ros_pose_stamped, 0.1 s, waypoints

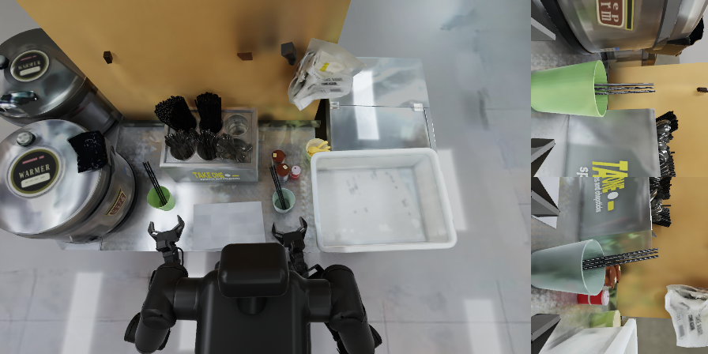R 288 -113 95, 97 22 -13, 22 -97 -6, 107. L 292 414 70, 96 27 -2, 27 -96 -5, 107. Camera 69 -36 1334, 30 1 -95, 1 -100 -1
right_pose: {position: {x: 0.2878, y: -0.1131, z: 0.0950}, orientation: {x: -0.748, y: -0.065, z: -0.653, w: 0.094}}
right_gripper: {position: 0.1066}
left_pose: {position: {x: 0.2920, y: 0.4142, z: 0.0697}, orientation: {x: -0.709, y: -0.078, z: -0.691, w: 0.115}}
left_gripper: {position: 0.1066}

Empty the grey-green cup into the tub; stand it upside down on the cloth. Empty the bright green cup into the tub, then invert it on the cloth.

right_pose: {position: {x: 0.3028, y: -0.1129, z: 0.0850}, orientation: {x: -0.751, y: -0.066, z: -0.650, w: 0.095}}
left_pose: {position: {x: 0.3070, y: 0.4194, z: 0.0647}, orientation: {x: -0.709, y: -0.079, z: -0.692, w: 0.114}}
